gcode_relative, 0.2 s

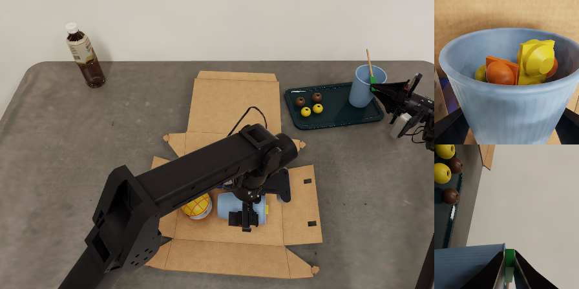R 604 -404 118, 64 76 -4, 1 5 100, 8. L 302 -40 38, 0 12 -99, -100 4 1, 69. Camera 1 -4 718, 57 2 -82, 1 -100 -1

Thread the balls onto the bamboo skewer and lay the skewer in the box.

T1 G91 G1 X0.3 Y-0.5 Z-0.2 A0.1 B0.2 C-0.1 S0.0
T2 G91 G1 X0.0 Y0.5 Z-0.1 A0.0 B0.0 C0.0 S56.0
